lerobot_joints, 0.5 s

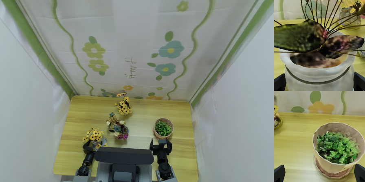R joints 45 -16 8 143 -12 -32 -15, 337 -185 206, 90 6 -44, 7 -100 0, 89. L joints -46 8 5 -115 9 -10 10, 338 254 58, 97 -17 -18, -17 -99 2, 84. Camera 64 -33 1323, 49 1 -87, 5 -100 2
{"right_j1.pos": 45.0, "right_j2.pos": -15.7, "right_j3.pos": 8.2, "right_j4.pos": 143.4, "right_j5.pos": -11.6, "right_j6.pos": -32.0, "right_j7.pos": -15.5, "right_grip.pos": 99, "left_j1.pos": -46.1, "left_j2.pos": 8.0, "left_j3.pos": 5.2, "left_j4.pos": -115.2, "left_j5.pos": 8.9, "left_j6.pos": -9.7, "left_j7.pos": 10.5, "left_grip.pos": 93}

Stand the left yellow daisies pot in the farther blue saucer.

{"right_j1.pos": 45.0, "right_j2.pos": -15.7, "right_j3.pos": 8.2, "right_j4.pos": 143.4, "right_j5.pos": -11.6, "right_j6.pos": -32.0, "right_j7.pos": -15.5, "right_grip.pos": 100, "left_j1.pos": -48.9, "left_j2.pos": 6.8, "left_j3.pos": 5.0, "left_j4.pos": -117.0, "left_j5.pos": 7.6, "left_j6.pos": -12.1, "left_j7.pos": 10.1, "left_grip.pos": 49}
